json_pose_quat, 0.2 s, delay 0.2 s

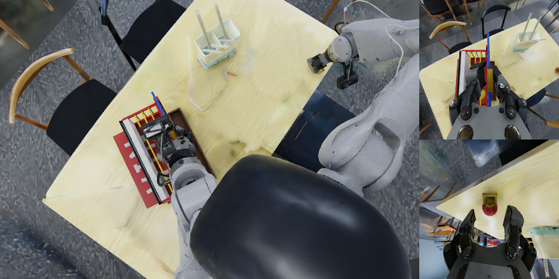R 159 -622 44, 15 -7 -99, 42 91 0, 65. L 381 -78 338, 71 -40 -58, -45 -89 5, 14. Camera 196 -3 1179, 10 -13 -99, -80 -60 0
{"right": {"position": [0.159, -0.622, 0.044], "rotation": [0.081, 0.214, 0.973, -0.016], "gripper": 0.065}, "left": {"position": [0.381, -0.078, 0.338], "rotation": [0.129, 0.866, -0.196, 0.441], "gripper": 0.014}}

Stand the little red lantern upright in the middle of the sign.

{"right": {"position": [0.160, -0.622, 0.027], "rotation": [0.080, 0.214, 0.973, -0.017]}, "left": {"rotation": [0.128, 0.866, -0.197, 0.441], "gripper": 0.005}}
